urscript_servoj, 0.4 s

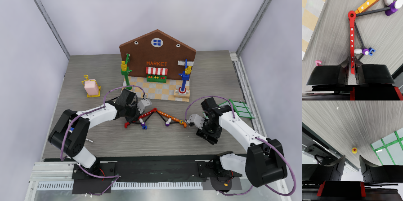R joints 15 69 38 -60 -1 -47, 144 -289 46, -1 2 -100, 89 -46 -2, 48. L joints -32 92 47 -16 16 27, 271 103 24, 25 -48 -84, -89 -46 0, 12. Camera -162 7 966, 50 1 -87, -1 -100 -2
servoj([0.2646, 1.1956, 0.6709, -1.0387, -0.0177, -0.8246]) # right
rq_move(112) # right
servoj([-0.5619, 1.6089, 0.8287, -0.2847, 0.2731, 0.4723]) # left
rq_move(220) # left

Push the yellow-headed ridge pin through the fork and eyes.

servoj([0.2793, 1.2175, 0.6184, -0.9293, 0.0009, -0.8366]) # right
rq_move(255) # left
